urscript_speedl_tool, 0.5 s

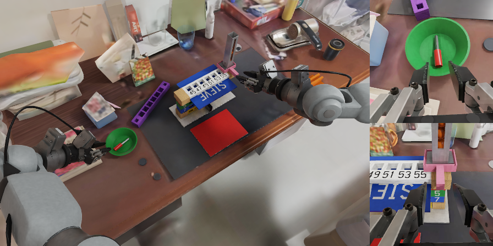R 195 637 581, -52 46 72, 82 1 58, 36. L -275 736 351, 37 78 51, 74 8 -66, 24. Camera 814, -1 86 52, 100 1 0

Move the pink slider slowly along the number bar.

speedl(in_tool([0.003, 0.001, 0.039, 0.00, 0.00, 0.00]), a=5) # right
rq_move(167) # right
speedl(in_tool([0.000, 0.000, 0.000, 0.00, 0.00, 0.00]), a=5) # left
rq_move(193) # left
